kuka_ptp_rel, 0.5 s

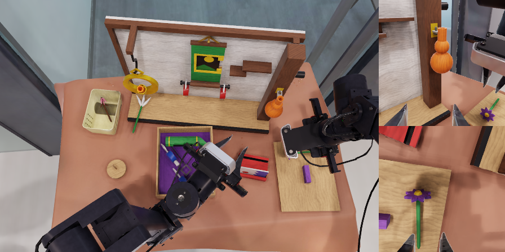R joints -3 105 70 -45 -12 -101, 364 -290 80, 13 19 -97, 98 14 15, 23. L joints -54 129 50 83 -11 2, 341 -109 138, 74 -68 0, -68 -74 0, 38. Camera 126 -3 813, 37 0 -93, -3 -100 -1

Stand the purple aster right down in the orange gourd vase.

R: PTP_REL {A1 1.37, A2 4.83, A3 3.43, A4 -3.19, A5 2.46, A6 3.45}
R: GRIP(22.5)
L: GRIP(38.8)
